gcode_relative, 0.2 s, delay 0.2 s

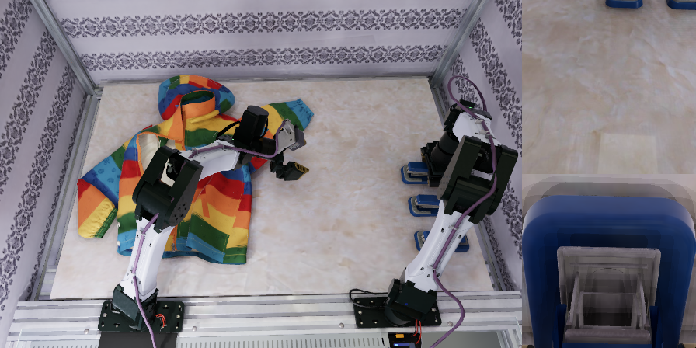R 373 -470 17, -2 1 -100, -100 1 2, 56. L 394 -105 86, 0 -92 -39, -100 -1 1, 84. Camera -150 8 953, 49 1 -87, -2 -100 -1

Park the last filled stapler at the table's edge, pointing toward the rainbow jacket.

T1 G91 G1 X0.0 Y0.0 Z0.0 A0.0 B0.0 C0.0 S40.4
T2 G91 G1 X0.0 Y0.0 Z0.0 A0.1 B0.1 C0.0 S84.5
